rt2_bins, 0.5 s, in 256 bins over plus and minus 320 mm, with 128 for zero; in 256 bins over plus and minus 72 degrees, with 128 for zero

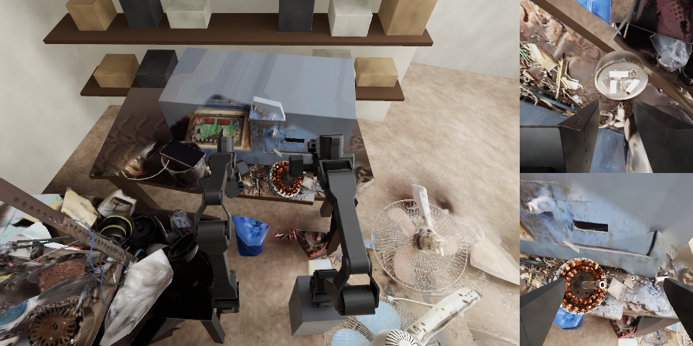R 348 -152 279, 77 0 -64, 0 -100 -1, 86. L 415 163 85, 33 15 -93, -43 90 0, 29. Camera -174 36 981, 57 -1 -82, -6 -100 -3

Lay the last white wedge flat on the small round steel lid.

0 128 128 128 128 128 128 0 127 127 130 128 128 128 171
